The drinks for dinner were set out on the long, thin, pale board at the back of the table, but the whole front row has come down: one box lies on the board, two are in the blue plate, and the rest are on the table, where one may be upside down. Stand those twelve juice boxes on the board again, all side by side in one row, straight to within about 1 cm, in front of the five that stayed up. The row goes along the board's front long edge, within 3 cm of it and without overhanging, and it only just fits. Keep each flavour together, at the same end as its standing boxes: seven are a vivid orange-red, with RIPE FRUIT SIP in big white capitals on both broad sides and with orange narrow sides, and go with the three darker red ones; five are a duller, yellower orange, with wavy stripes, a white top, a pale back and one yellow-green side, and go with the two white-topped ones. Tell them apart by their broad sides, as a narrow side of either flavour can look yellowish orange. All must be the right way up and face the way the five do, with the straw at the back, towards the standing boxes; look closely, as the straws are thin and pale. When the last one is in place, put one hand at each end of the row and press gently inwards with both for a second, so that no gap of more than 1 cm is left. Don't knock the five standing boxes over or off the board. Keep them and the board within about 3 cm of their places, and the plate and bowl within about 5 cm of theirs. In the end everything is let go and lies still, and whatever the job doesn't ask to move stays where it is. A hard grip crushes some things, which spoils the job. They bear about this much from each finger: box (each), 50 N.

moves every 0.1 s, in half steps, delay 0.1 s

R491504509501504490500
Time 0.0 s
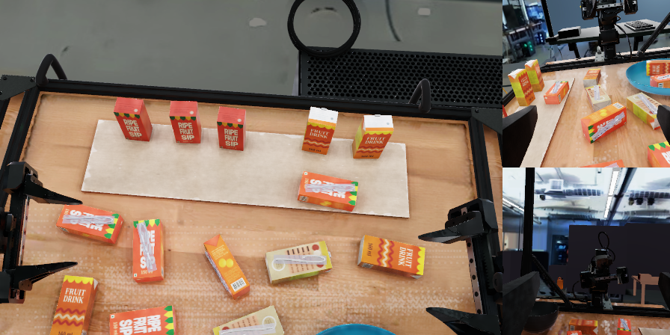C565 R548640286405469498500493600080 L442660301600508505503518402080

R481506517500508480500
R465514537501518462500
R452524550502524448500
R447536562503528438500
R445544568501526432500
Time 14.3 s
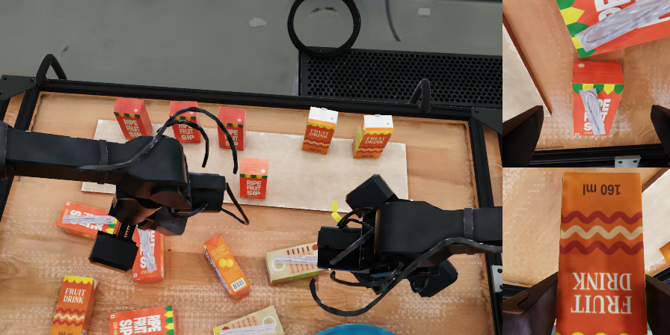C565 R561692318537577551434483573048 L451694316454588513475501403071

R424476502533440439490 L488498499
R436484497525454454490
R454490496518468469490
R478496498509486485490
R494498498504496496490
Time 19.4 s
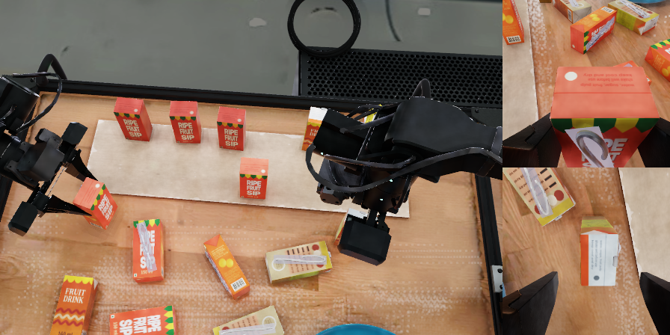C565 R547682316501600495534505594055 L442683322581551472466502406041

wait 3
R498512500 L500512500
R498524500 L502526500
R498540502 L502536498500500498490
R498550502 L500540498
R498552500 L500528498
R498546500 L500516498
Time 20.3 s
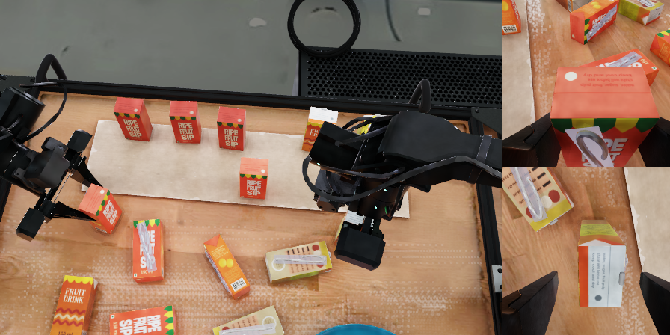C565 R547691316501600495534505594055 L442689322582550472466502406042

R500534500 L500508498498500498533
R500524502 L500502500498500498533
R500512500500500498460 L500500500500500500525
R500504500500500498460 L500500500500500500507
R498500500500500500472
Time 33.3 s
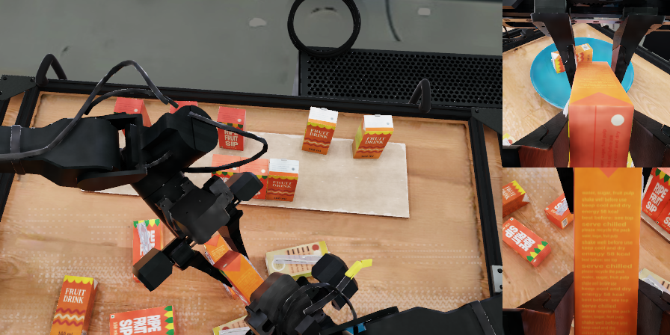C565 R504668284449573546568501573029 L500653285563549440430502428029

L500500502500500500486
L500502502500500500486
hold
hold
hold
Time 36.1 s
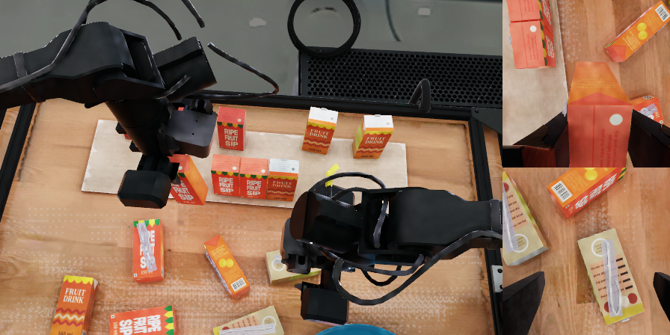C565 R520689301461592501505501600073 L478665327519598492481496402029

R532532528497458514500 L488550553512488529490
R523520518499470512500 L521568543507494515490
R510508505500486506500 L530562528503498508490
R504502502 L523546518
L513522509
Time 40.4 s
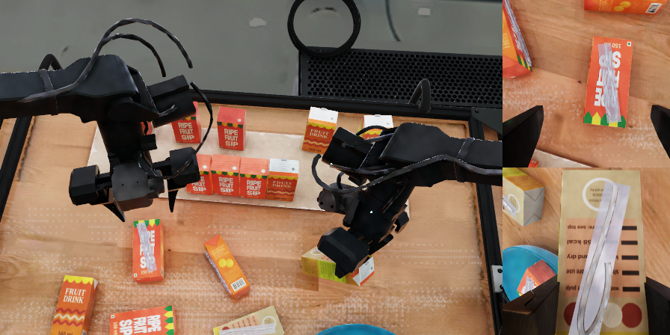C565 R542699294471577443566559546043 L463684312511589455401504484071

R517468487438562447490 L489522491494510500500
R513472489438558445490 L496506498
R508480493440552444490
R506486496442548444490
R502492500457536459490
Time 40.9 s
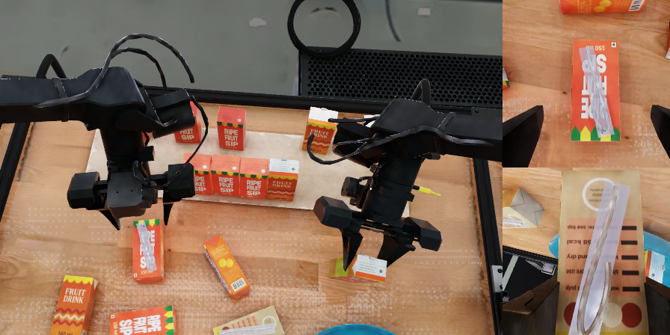C565 R546691288469556423595524479042 L460688311507587451400503491071

R500494502472524472490
R498498502487510487490
R498498500496504496490
hold
hold
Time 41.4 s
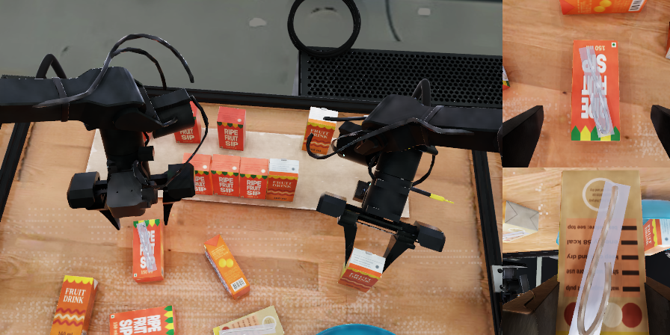C565 R546689288466548419593503463043 L460688311507587451400503491071

hold
hold
R500512500 L502514498
R500526500 L502526498
R500538500500500502490 L499550490
R500542500 L499564488
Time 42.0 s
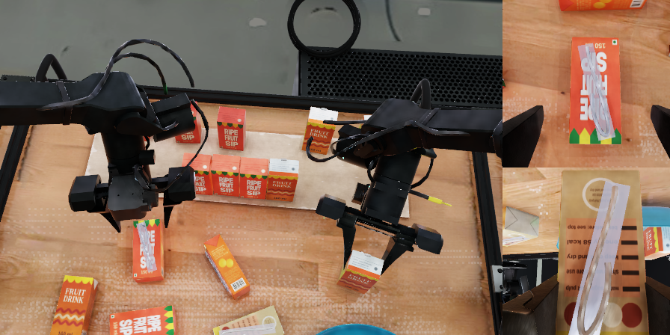C565 R546692288466548419593503463043 L460692310507587451400503491071

R502530500 L500562480498502500500
R500516500 L502552478
R500506500500500502533 L501536482
R500502502500500502533 L501526486
R500500502500500500524 L499512492500500500460
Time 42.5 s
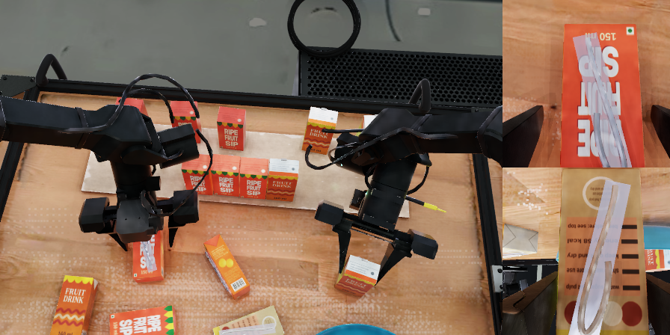C565 R546697288465547419593504462060 L461704306507587451400504492071

R500500500500500500506 L500504498500500500460
L500502500500500500470
L500500500500500500486
L498500500500500502489
L500500500500500500489
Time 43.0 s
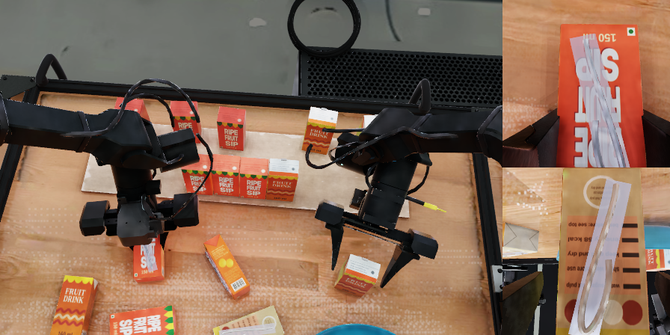C565 R546697288465547419593504462075 L461705305507587451400504492041

L500500500500500500489
R502490506
R505480512
R508456521504500502500
R512440529506498504500
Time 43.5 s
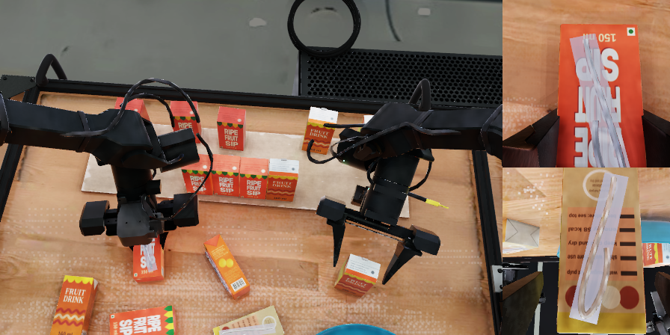C565 R547694289465547419593505462075 L460705305507587451400503492041

R515442517523482510500 L500488500
R516450501537466517500 L500474500
R515474485552444522479 L502442500500498500490
R514494479560430525479 L500420502500496498490
R509504481566422525487 L496418506496476504490
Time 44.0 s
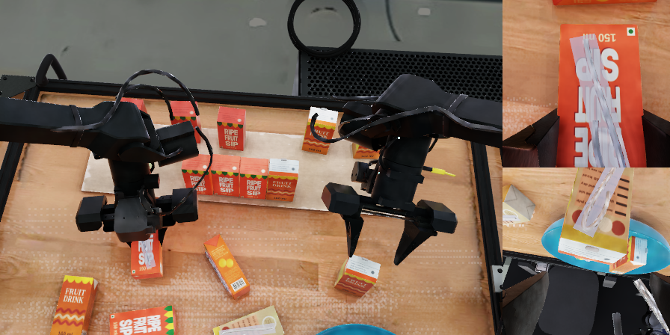C565 R551684292480565427597524494062 L461698305507587451400503491041

R505500490566420525500 L493428511493458511490
R496492498566420525500 L487456513484434525490
R490486505566420525500 L481482515477420536490
R481484508562422523500 L477500516469412546490
R476486506558426518500 L479504514468410549490
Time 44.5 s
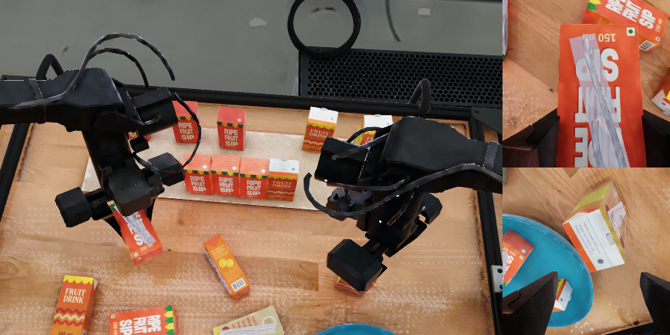C565 R550684295501595468566524571055 L459686310515584447419480445041

R478492504543446509500 L479504512466412551490
R482494503530462504500 L479504514464414551490
R490498503514482503500 L479502514462416553490
R496500502504494502500 L479502512460418553490
L481502511458418555490
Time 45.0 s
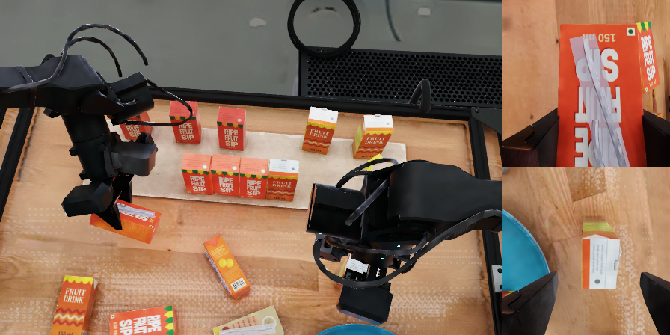C565 R545682297501600495532504595055 L454689316523576439493439421041

L481502511456418556490
L483500511456420556490
L483500509454422556490
L483498511450424556490
L483498511448426556490
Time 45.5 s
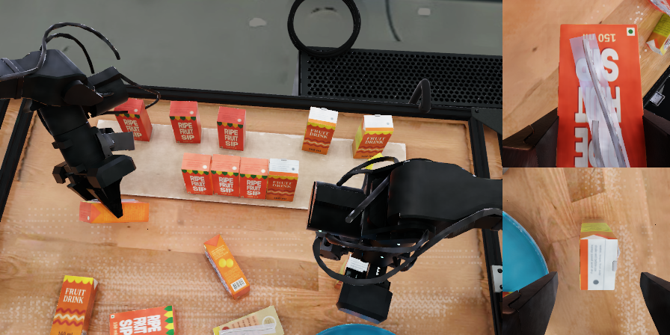C565 R545683297501600495533505594055 L448692321534566433569434470042

L483496511446428554490
L483496511444428554490
L485494511444432552490
L487494511444436548490
L490494507459454535490
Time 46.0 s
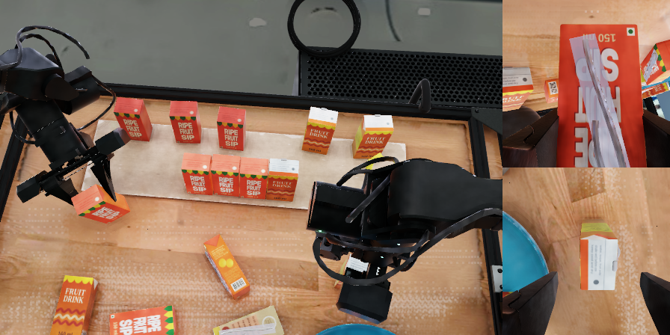C565 R545683297501600495533505594055 L440692323549553431587478544042

L494494504472468524490
L498496502487486511490
L498500500494496504490
L500500500
hold
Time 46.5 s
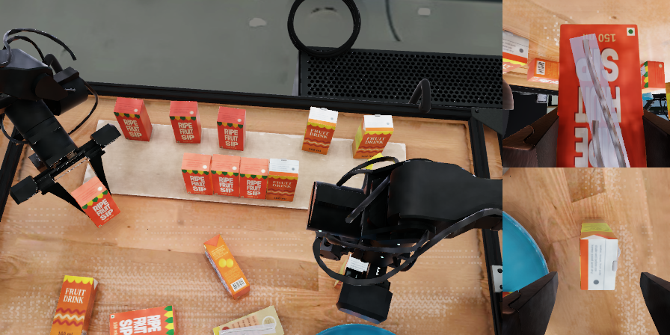C565 R545683297501600495533505594055 L438692322554549432578500562042

hold
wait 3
R500512500 L502512502
R500524502 L502526502
R500538500 L502538500500498498490
R500550498500502498500 L500542500
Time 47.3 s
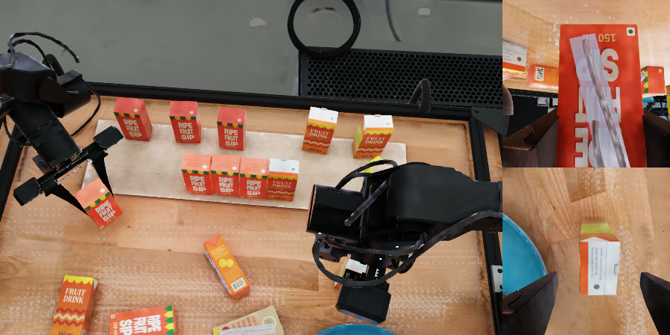C565 R545686297501600495533505594055 L439695323554550432578499562042

R500552500 L500530500
R500546500 L500516500
R500532500 L500506498500500500533
R500524500 L500502500500500500533
R500512500500500500460 L500502500500500500525
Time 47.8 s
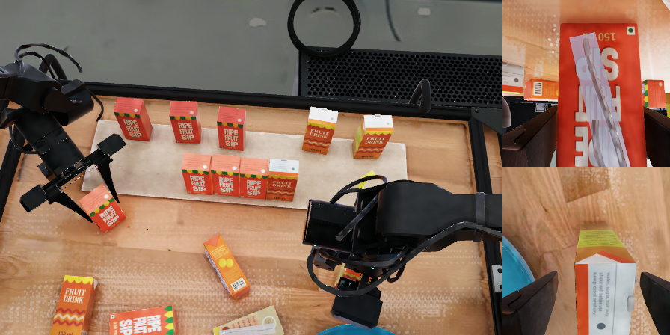C565 R545696297502600495534505594055 L439700323555549433578498563058

R498504500500500500460 L500502500500500500507
R500500500500500500472
R500500500500500500485
R500500500500500500486
R500500500500500500486
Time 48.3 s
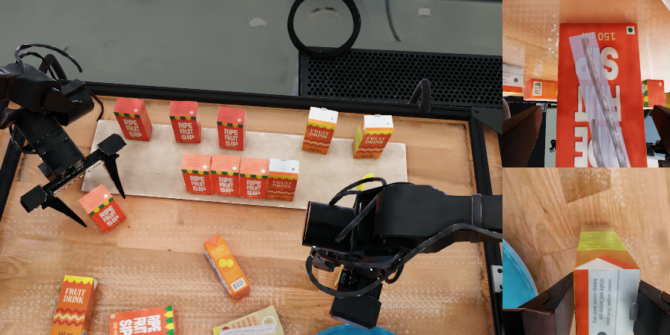C565 R545697297502600494534505594029 L439700323555549433578498563074

R500500500 L494490504
L491480511
L485458519504502500500
L480442524508504499500
R500488500 L481440511526520496500
R498474502 L484442499544534493500
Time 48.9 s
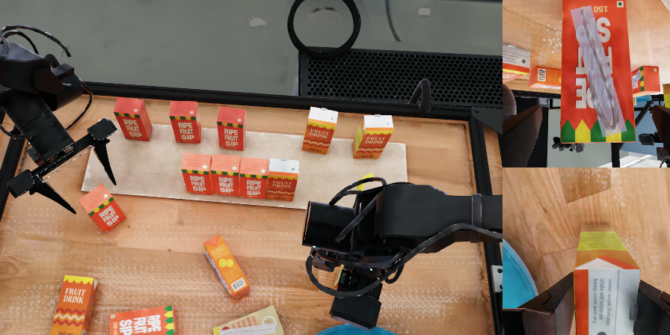C565 R545697297501600494534505594029 L436691326553551433580496560074

R495454508500498502490 L489460483562554493481
R491442517502496502490 L492476479570564493481
R478448548502490500490 L496498480570576499488
R466462575502484500490 L497510486567582505500
R462480603502478500490 L500510494567584507500
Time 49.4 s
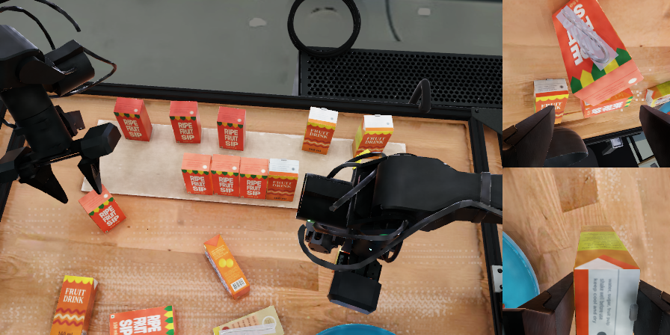C565 R542686303502600495530505595029 L436683325524582448596473502056

R463492615502476500490 L504504502565584505500
R475500618502478500490 L515490509562580503500
R483502616502478500490 L521478510560576501500
R493502587500484500490 L519474507546556498500
R498502558500490500490 L512476505532536498500
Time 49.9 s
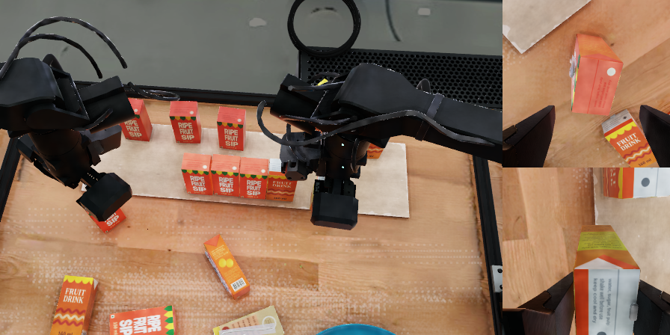C565 R534685331502600495512505599029 L441680324497600491571496430056

R498502524 L506488504514516497500
R499500508 L502494502506506498500
hold
hold
hold
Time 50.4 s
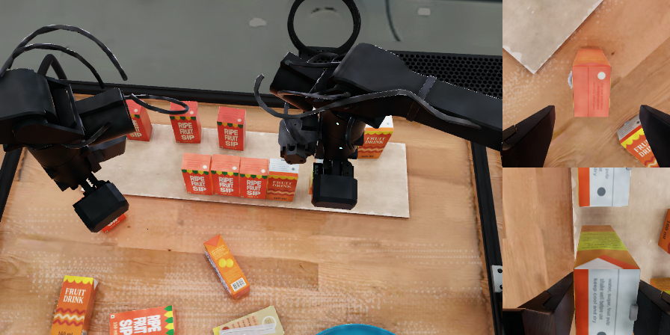C565 R534686336503600495508505600029 L442677325499600501562502422056

hold
R494510500 L500512502
R488522503 L500524504
R482534501 L502540504
R476540502502498500490 L502550504498502502500
R480532502 L500552504
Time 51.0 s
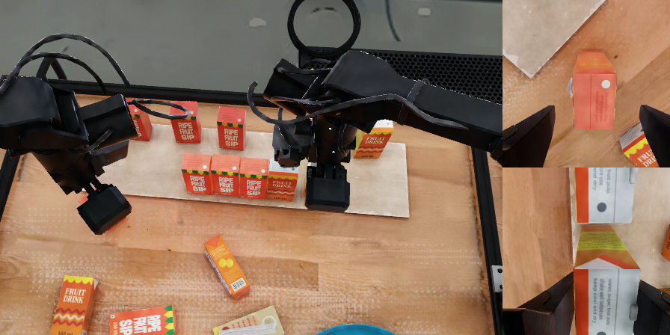C565 R531691337503600495508505600029 L443683325498600501563502422056

R486520501 L500546502
R490512501 L500534500
R494508500 L500524500
R496504500500500500523 L502510500502500500460
R498500502500500500523 L500502500502500500460
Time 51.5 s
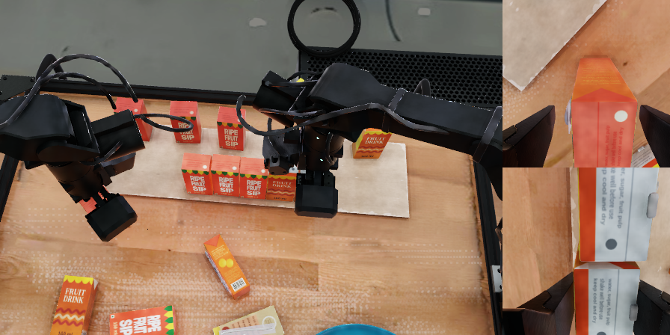C565 R528695336502600495508504600033 L442692325498600501562502422044

R500500502500500500517 L500500500500500500471
L500500500500500500485
L500500500500500500486
L500500500500500500486
L500500500500500500486
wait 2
R500488500
R500478498
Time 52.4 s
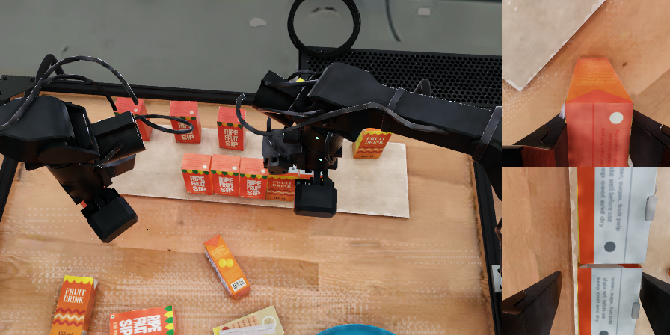C565 R528695337502600496508504600050 L443692325498600501562502422029

R498456494500498502500 L500486500
R495440490500494502500 L500474500
R485438463500478506500 L513452507500510498490
R475446438501464510500 L519438513500518500490
R465466404499444514521 L549446532502546500490
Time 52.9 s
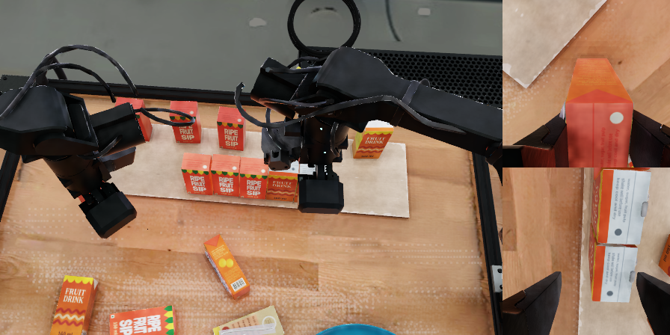C565 R526683332500600496498504600050 L444685326498600501559502419029

R463482386499434514521 L572462549502568500490
R468506376497430508513 L585484562502584500490
R474520376494430504500 L585496566504586498490
R486530375494428502500 L564504551502566500490
R492532374494428504500 L543504535502544500490
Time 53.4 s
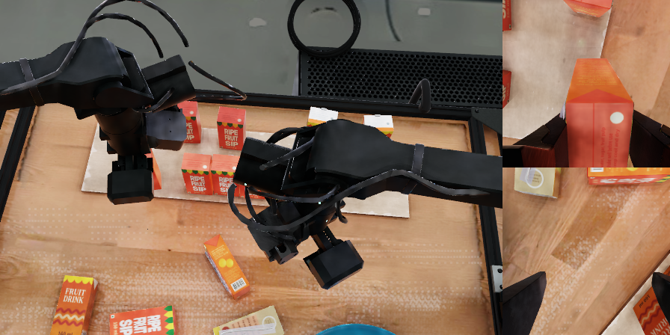C565 R516682302496599490444506583071 L463680337500600502502502400029

R504532373494428504500 L519502517500518500490
R512530373492428505500 L506502504
R524530374492428505500
R531532377492428505500
R541528385492430505500
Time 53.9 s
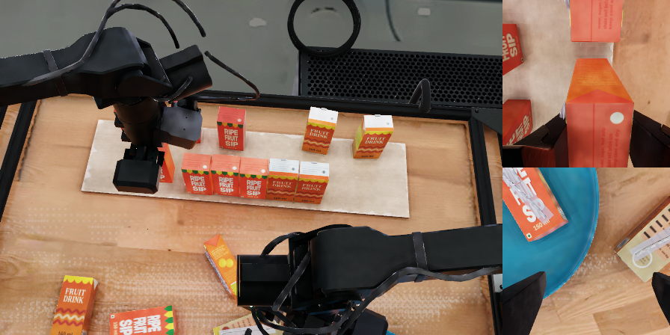C565 R519690268501598481406507533071 L467680339499600502489502401029

R546524392492432505500
R536514421494450504500
R526510448494466504500
R512504477496486502500
R505500492
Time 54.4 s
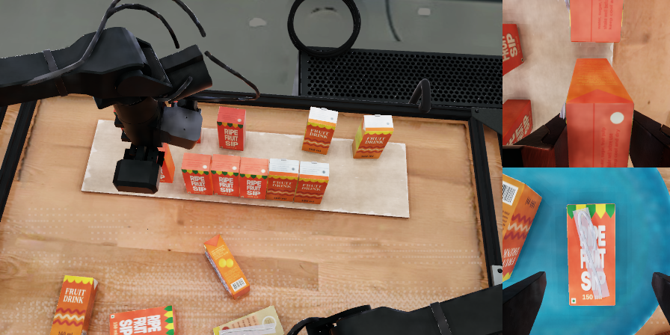C565 R528695247507597477401505490071 L467680339499600502489502401029

hold
hold
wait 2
R500514506 L506510500
R499526510 L512520499
R499548516 L516534497500502502490
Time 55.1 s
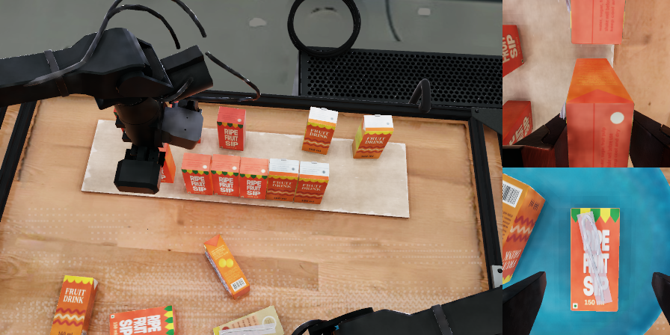C565 R528696247507597477401504489071 L468681340500600502489502401029

R499564518 L522540494
R501566508 L518532497
R500558498 L516522499
R499540492 L510512499
R500528494 L506508500
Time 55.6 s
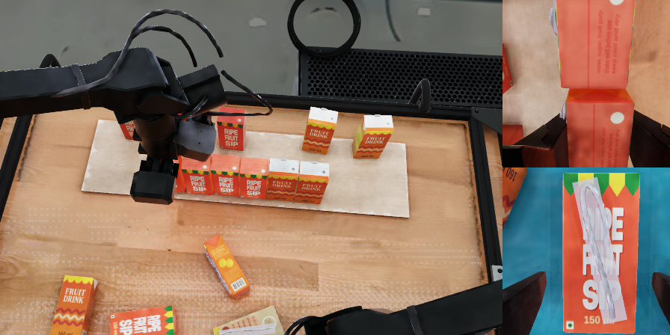C565 R528710249507597477401504488071 L472689338499600502488501401029

R500514496502502500460 L504502502500502500523
R500506498502502500460 L502500500500502500523
R500502500500500500470 L502500500500502500518
R500500500500500500486
R500500500500500500487
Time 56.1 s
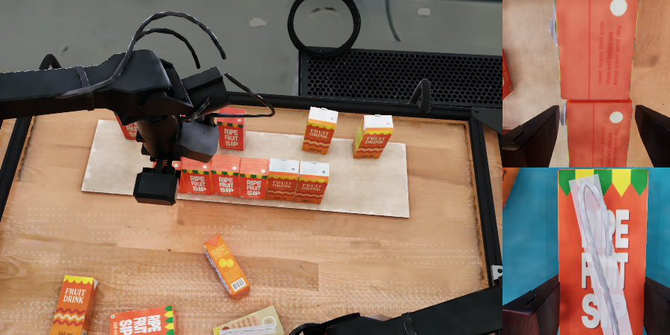C565 R529712248507597477401505489042 L473689338499600502488501401050

R500500500500500500488
R500500500500500500488
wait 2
L500488500
L500478500
R500488500 L502458496502502500500
R500476500 L504440494504504498500
R498450502498502500490 L522436470517520493500
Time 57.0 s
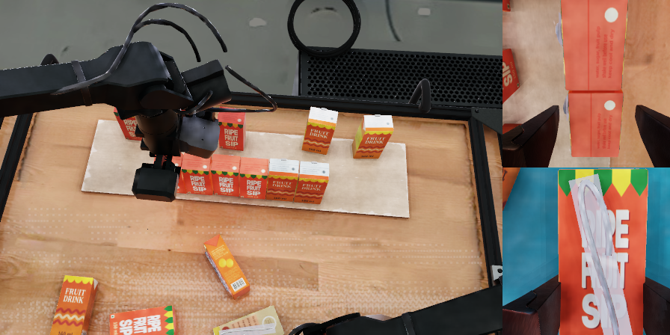C565 R528711248507597477401504489041 L473684338499600502487502401050

R496430502 L537442453529534490500
R473434518486520505490 L550446424539548485505
R452446532477538510490 L555446410545554481505
R428460560463556517490 L550444398546554476500
R414468581455566519490 L544442396542552475500
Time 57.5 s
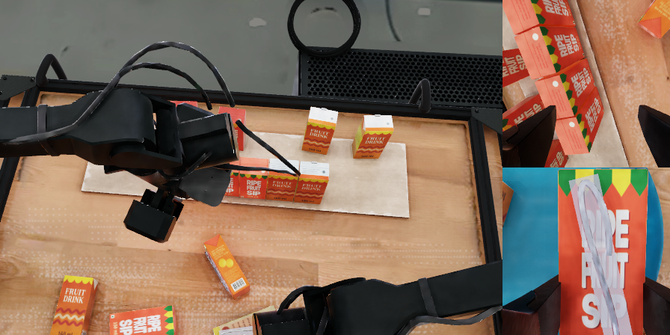C565 R522698253498594466400501508041 L483669320517594528455533417054

R417468601454566522490 L532438395538546473500
R428464608456562521490 L524436392536542473500
R446458612458554523490 L517444402530536474500
R459454617460550525490 L514454415524532476500
R475454616464544525490 L521486454517520483500
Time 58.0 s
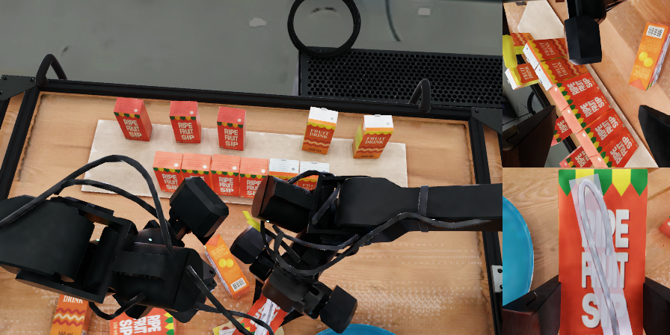C565 R503688280457573446420497560041 L489655292551575542441566453055

R486454611468538525490 L531514486509510489500
R494464583477526518490 L529526510504504496500
R500474556485516513490 L521524512
R502488524492506507490 L509514507
R501496508 L502506502
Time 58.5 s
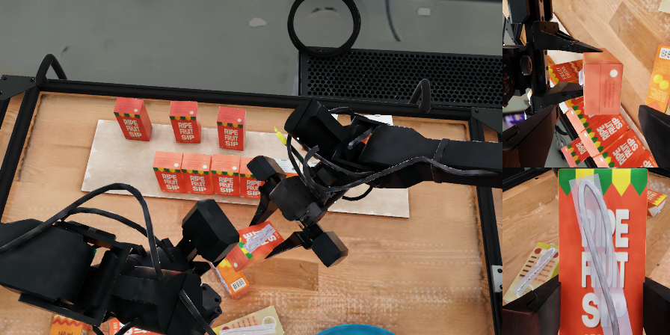C565 R500680302433553448439501579041 L494657290559569542442572462055

hold
hold
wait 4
L508508503
L515514509
L521526514
